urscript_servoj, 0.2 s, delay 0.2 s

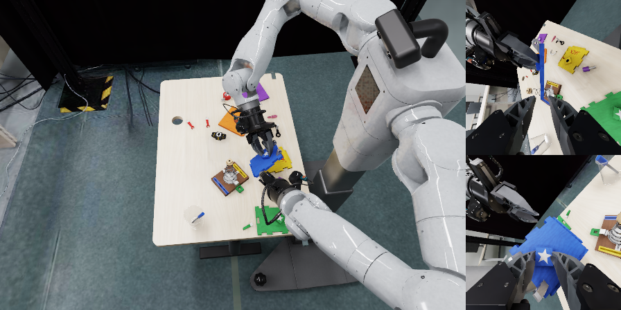R joints -8 -35 -24 -106 97 37 30, 274 -34 204, -27 74 -61, 60 -36 -71, 30. L joints 1 -13 39 -128 8 -5 -10, 297 63 211, 27 -75 -61, -61 36 -71, 22. Camera 428 470 1071, -4 -50 -86, -100 9 0
servoj([-0.1348, -0.6022, -0.4270, -1.8476, 1.6864, 0.6423, 0.5259]) # right
rq_move(158) # right
servoj([0.0096, -0.2344, 0.6886, -2.2387, 0.1311, -0.0920, -0.1825]) # left
rq_move(184) # left

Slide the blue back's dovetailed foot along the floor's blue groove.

rq_move(255) # right
servoj([0.0464, -0.3337, 0.6866, -2.1994, 0.1141, -0.0331, -0.1314]) # left
